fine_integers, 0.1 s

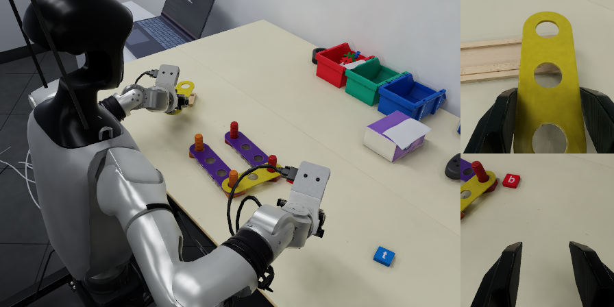R 274 -238 117, 71 40 -58, 47 -88 -4, 40. L 352 309 48, 66 53 -54, 62 -78 -1, 51. Camera -188 -595 708, 49 61 -63, 78 -63 0
27352,-23817,11736,-25144,-5950,-12773,3960,35157,30903,4799,-23636,-8187,-12927,5081

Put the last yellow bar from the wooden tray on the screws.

27348,-23799,11732,-25138,-5943,-12767,3856,34800,28392,5620,-25293,-6054,-13363,995
